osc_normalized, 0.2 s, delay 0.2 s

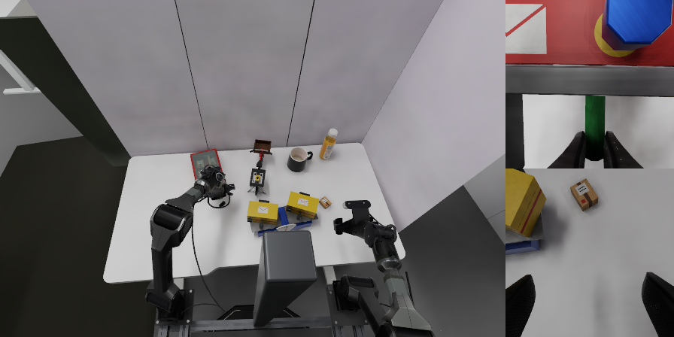R 212 -324 177, 52 2 -86, 3 -100 -1, 82. L 398 158 66, 16 4 -99, 24 -97 0, 13. Camera -127 34 1072, 55 -3 -84, -5 -100 0

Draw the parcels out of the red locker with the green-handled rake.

[0.000, 0.000, 0.000, 0.000, 0.000, 0.000, -0.65, -0.120, -0.014, -0.013, 0.000, 0.002, 0.001, 1.00]
